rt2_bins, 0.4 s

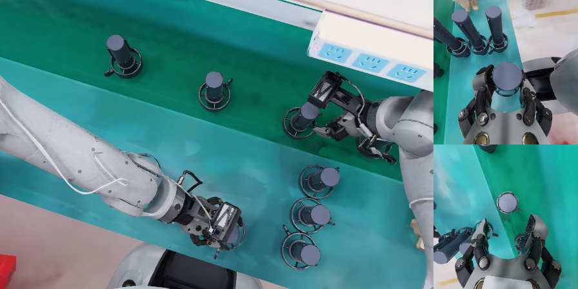R 526 -169 182, 16 47 -87, 95 -32 0, 81. L 213 -39 160, -12 -83 -54, -99 14 1, 49. Camera 231 -3 942, 20 6 -98, 30 -95 0

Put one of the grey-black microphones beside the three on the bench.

0 128 128 128 128 128 128 86 131 99 121 128 129 128 202
